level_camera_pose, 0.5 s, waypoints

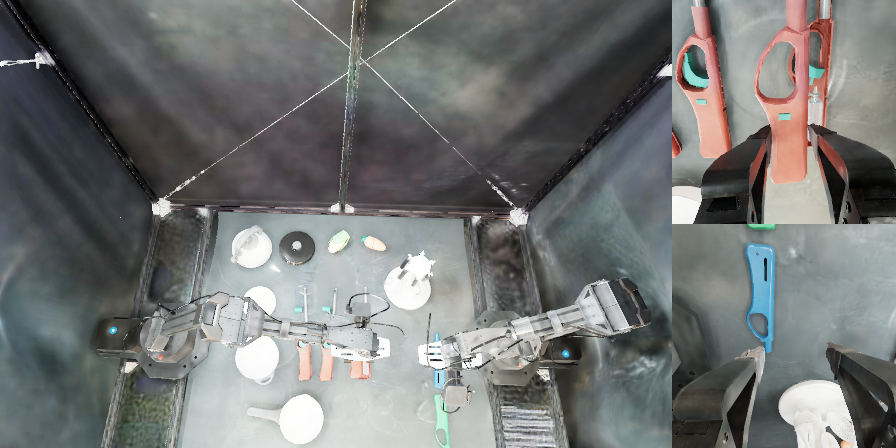R 298 1133 151, 0 100 0, -100 0 2, 47. L 93 1205 167, 0 100 0, 100 0 -1, 28. Camera 1264, 3 91 42, 100 -3 0
R574783288500600500400500502047 L523801292500600500600500499028

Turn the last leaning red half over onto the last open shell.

L530808292499600499600501500018
